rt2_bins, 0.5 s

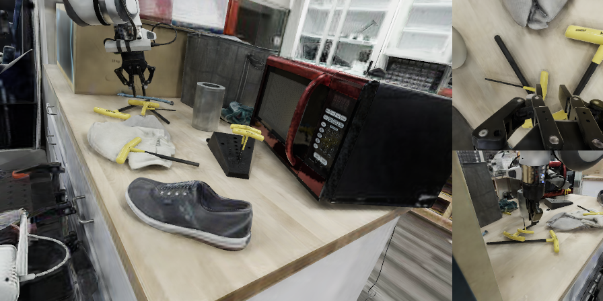R 489 275 79, 20 -11 -97, -86 47 -23, 29. Camera 147 -654 305, 60 71 -38, 80 -58 18

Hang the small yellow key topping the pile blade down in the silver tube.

0 130 130 116 128 128 128 173
